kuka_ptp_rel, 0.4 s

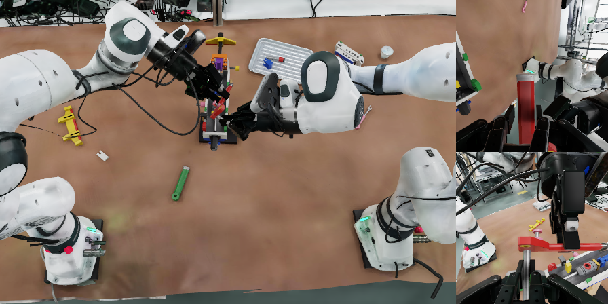R joints 93 -20 -34 -133 -137 186 134, 212 3 404, 26 83 -49, 90 -39 -18, 12. L joints 19 -10 -57 -123 -72 106 11, 287 11 404, -42 -75 -51, -6 -53 84, 35. Camera -271 20 1221, 43 -2 -90, -4 -100 0

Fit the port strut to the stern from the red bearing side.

R: PTP_REL {A1 0.00, A2 0.00, A3 0.07, A4 0.00, A5 0.00, A6 -0.12, A7 0.04}
R: GRIP(0.0)
L: PTP_REL {A1 -0.04, A2 -0.16, A3 0.13, A4 -0.02, A5 -0.05, A6 -0.11, A7 -0.02}
L: GRIP(35.7)
